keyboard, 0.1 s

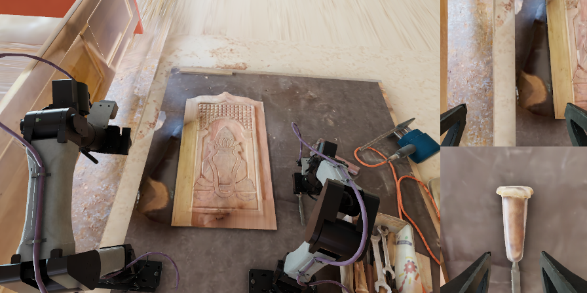R 313 829 375, 1 98 19, 100 0 -4, 45. L -277 568 387, 3 88 47, 100 0 -7, 90. Camera 874, 2 83 55, 100 -3 0

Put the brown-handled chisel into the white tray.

R> f3 w1
